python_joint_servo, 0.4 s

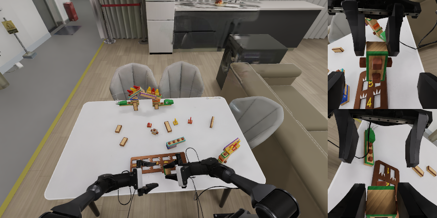R joints 26 82 -35 -88 -48 18, 206 -7 177, 12 89 -44, 83 15 53, 31. L joints -12 78 -21 79 -60 -8, 198 55 169, 23 -92 -32, -87 -4 -50, 80. Camera -68 23 907, 69 -3 -72, -5 -100 0
right.servo_j([0.457, 1.427, -0.616, -1.539, -0.839, 0.322])
right.gripper.move(0.031)
left.servo_j([-0.211, 1.361, -0.368, 1.383, -1.045, -0.132])
left.gripper.move(0.080)

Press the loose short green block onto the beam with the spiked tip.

right.servo_j([0.465, 1.457, -0.602, -1.444, -0.914, 0.306])
right.gripper.move(0.000)
left.servo_j([-0.211, 1.363, -0.350, 1.325, -1.027, -0.131])
